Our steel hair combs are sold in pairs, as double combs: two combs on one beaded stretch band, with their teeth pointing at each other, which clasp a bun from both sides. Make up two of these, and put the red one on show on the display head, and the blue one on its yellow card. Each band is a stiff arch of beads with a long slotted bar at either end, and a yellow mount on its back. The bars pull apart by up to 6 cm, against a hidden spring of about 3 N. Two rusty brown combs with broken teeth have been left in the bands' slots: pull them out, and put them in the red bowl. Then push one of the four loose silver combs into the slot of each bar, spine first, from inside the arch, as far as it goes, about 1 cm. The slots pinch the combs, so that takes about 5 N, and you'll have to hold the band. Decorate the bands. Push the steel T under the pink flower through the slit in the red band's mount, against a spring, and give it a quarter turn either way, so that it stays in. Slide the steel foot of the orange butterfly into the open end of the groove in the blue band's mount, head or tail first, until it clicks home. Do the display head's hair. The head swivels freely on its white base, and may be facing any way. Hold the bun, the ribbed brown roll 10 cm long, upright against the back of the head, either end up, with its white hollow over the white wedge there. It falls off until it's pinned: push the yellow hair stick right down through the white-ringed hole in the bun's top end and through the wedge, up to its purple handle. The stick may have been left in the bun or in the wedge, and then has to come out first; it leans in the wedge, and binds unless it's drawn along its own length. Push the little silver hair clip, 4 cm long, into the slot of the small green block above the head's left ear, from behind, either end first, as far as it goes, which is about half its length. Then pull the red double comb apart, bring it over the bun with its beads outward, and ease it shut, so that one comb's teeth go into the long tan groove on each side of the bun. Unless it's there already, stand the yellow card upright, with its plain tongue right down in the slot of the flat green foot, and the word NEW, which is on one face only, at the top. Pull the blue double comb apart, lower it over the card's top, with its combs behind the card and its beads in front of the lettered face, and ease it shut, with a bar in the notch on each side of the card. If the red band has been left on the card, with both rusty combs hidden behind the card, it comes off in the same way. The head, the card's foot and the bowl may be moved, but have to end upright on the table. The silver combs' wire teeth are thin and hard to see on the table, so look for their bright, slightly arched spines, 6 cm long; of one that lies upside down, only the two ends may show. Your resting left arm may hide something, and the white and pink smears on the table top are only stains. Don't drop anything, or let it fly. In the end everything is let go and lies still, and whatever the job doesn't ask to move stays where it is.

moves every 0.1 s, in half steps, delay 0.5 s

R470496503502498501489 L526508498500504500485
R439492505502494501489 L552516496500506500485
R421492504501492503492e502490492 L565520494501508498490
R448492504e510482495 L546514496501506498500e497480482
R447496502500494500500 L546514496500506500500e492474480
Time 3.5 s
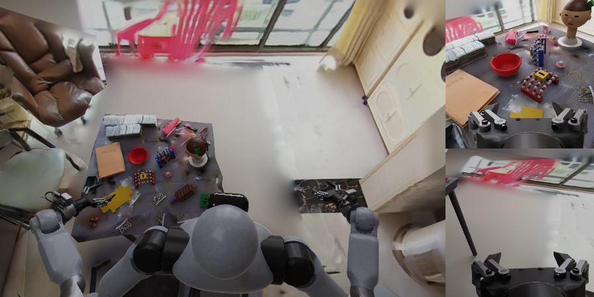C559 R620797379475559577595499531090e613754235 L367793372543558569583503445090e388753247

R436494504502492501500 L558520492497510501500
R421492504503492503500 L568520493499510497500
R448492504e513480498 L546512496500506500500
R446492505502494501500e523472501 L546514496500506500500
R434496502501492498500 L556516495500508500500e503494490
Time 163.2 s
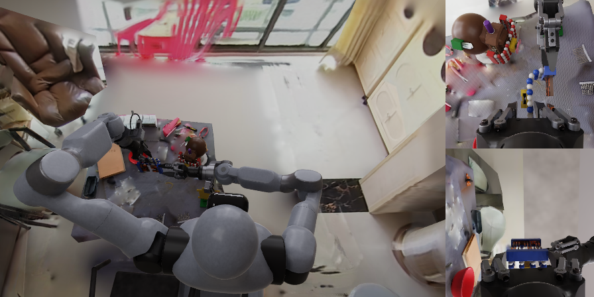C559 R430766382400500508500400501071e589743350 L420765395526596507493509401029e394643313

L480432502
L482440503
L487460502
R500500500485500499490 L490484486498500514540
R499500502472500501490 L490500472496500526540
R500498500479500501490 L496504473496502524537
R500502500483500501490 L499504477496502518518
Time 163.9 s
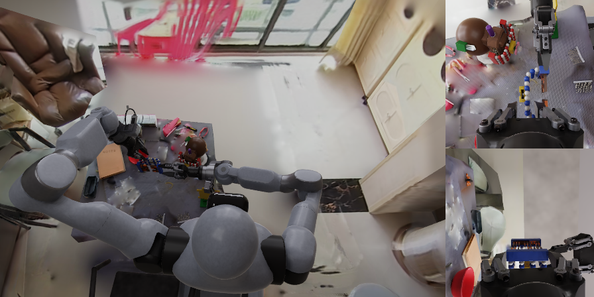C559 R430766382400500508500400501071e589743350 L417755393526596506492508401029e395641309

R501500503483500501490 L498504480497500516507
R501502503485500501490 L497502482498500514500
R501502503487500500490e501516492 L497502484496500511500
R501504503487500500490e501516490 L498502487498500512500
R501500503489502501490 L499504489499502510500
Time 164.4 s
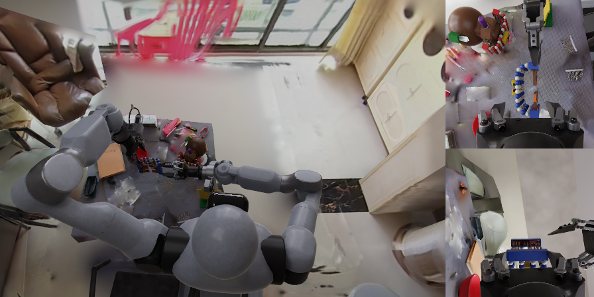C559 R429765382400500508501401517071e589744350 L414752389511599503492504400076e403635307

R503504503479502501490 L501504492
R501502503465500503490
R503502503463500503490
R503502505463502503490
R502502501463500503490
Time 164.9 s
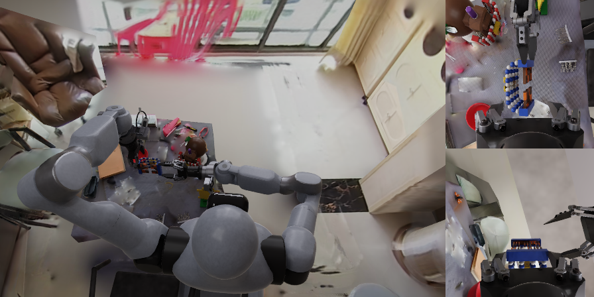C559 R429765382400501508502404529071e589746348 L414753385501600501491501400077e408632307

R502502501461500502490
R503500505461500502490e499524485
R503502503463500503490e499528483
R501502504463502505490
R501502503461500502490
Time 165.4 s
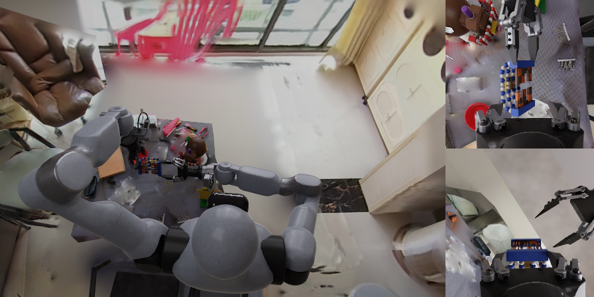C559 R429765382400500508504419559071e588749347 L414753385500600501491501400077e408631307

R500502500461500502490
R501500503463500503490
R500502500463500503490
R499500502463500503490
R500500500463500503490e495526484
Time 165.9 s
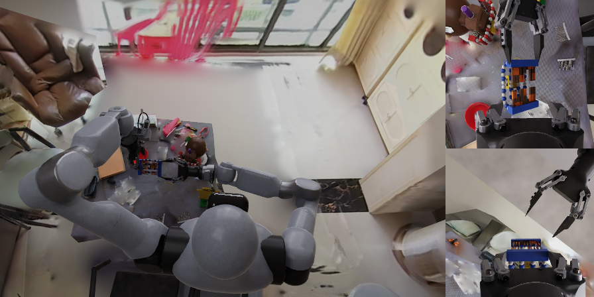C559 R429765382400500508506445583071e588753344 L414753385500600501491501400077e408631307

R500500500463500503490e494528481
R500498500461500504490
R500498500461500504490
R502500501478500503490
hold
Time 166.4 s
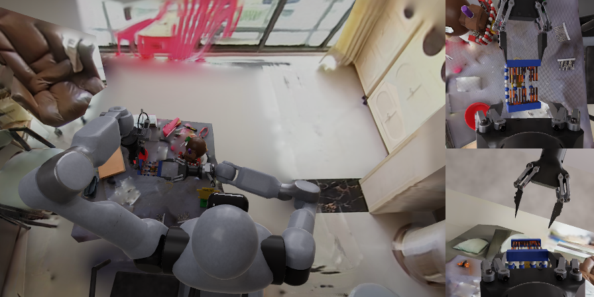C559 R429765383400501508508477597071e587756342 L414753385500600501491501400077e408631307

hold
hold
hold
hold
hold
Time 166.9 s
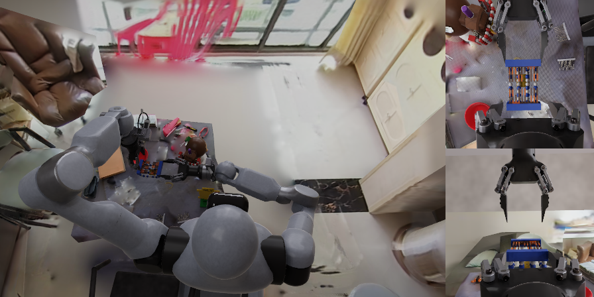C559 R430765383400500509509501600071e587760339 L414753385500600501491501400077e408631307

L499520502
L499536502
L501542496
L501534496
L501526498
L501522498
L501518498
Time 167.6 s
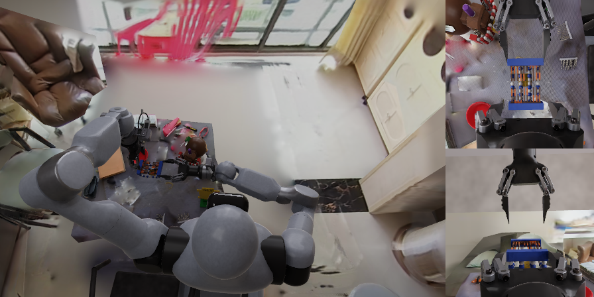C559 R430765383400500508508501600071e587760339 L414756386500600502491502400077e408632308

L503516499
L503516499500502500500
L501514498
L503512497
L503512499
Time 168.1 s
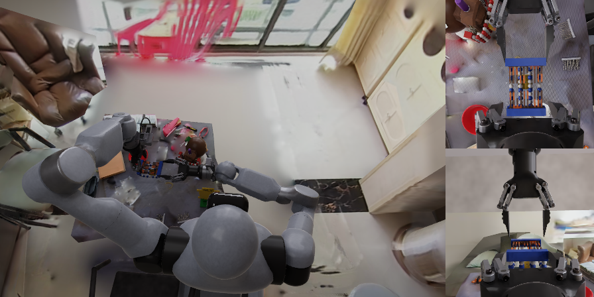C559 R430765383400500508508501600071e587760339 L414762386500600502491502400077e407634312

L501510498498500499468
L501504498498500499468
L502502501501500498477
L502500501501500498487
L502500501500500500487
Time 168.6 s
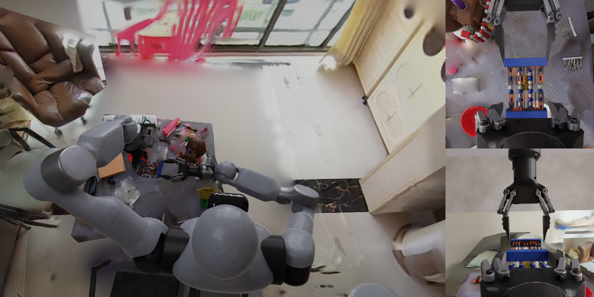C559 R430765383400500508508501600071e587760339 L414765386499600502490502400077e407634313

L502500501500500500487
hold
hold
hold
hold
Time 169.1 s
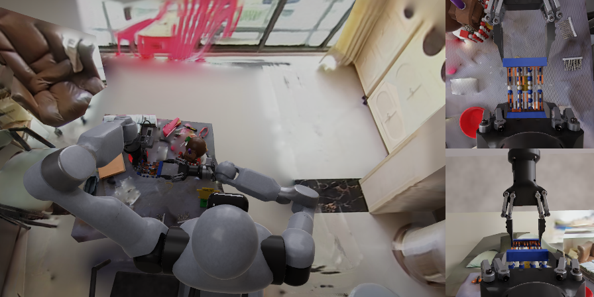C559 R430765383400500508508501600071e587760339 L414766386500600502490502400059e406635313

L507500498
L513500498
L518500497
L520500498
L511486499
L504474499
L494456519500502500490
L486444535500506500490
L479466558502508501490
L473494569499508502490
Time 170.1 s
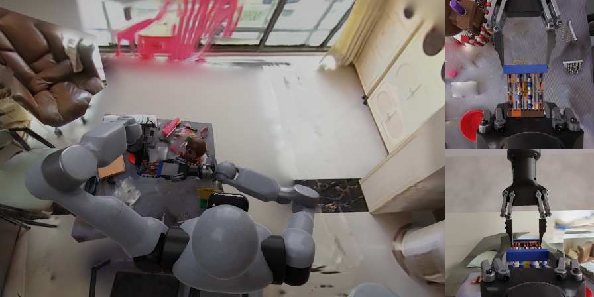C559 R430765383400500508508501600071e587760339 L417765385500600501490501400059e407634314

L472510565497508501490
L471518564499510502490
L469526563499510502490
L472528552497508501490
L472538541500510500490
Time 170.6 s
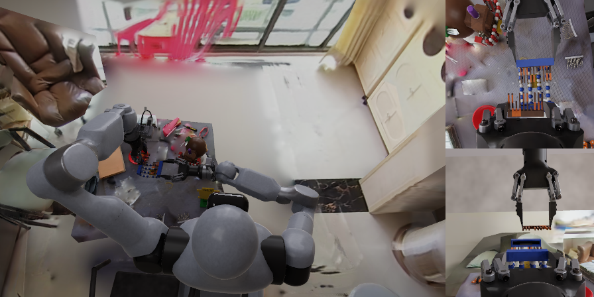C559 R430765383400500508508501600071e587760339 L413757394500600501485500401059e409635317

L470548539500512500490
L473550531498508499490
L474554529500508500490
L472560529502510501490
L474562523500510500490
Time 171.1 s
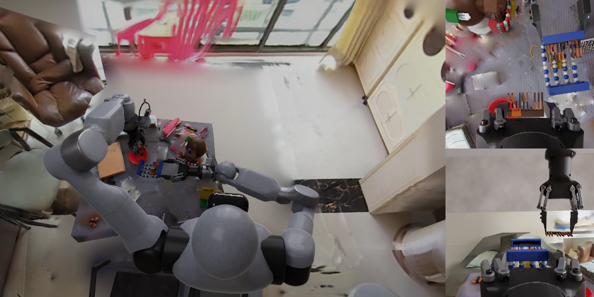C559 R430765383400500508508501600071e587760339 L407763409499600500475500403059e408643331

L474560523501510498490
L470562526501510498490
L469562524500510500490e501548540
L470562526500510500490
L468562525499510502490
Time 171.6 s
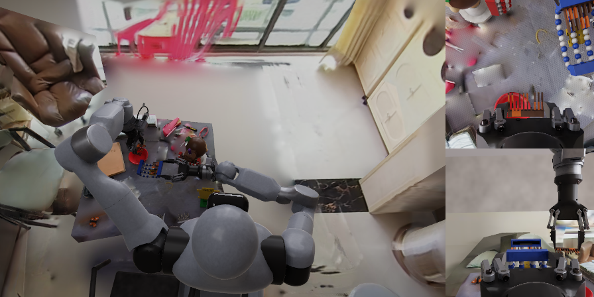C559 R430765383400500508508501600071e587760339 L400778416499600501466500406059e406652341

L471558524500508500490
L483536513
L484528511500504500490
L487528515500506500490
L486530512500506500490
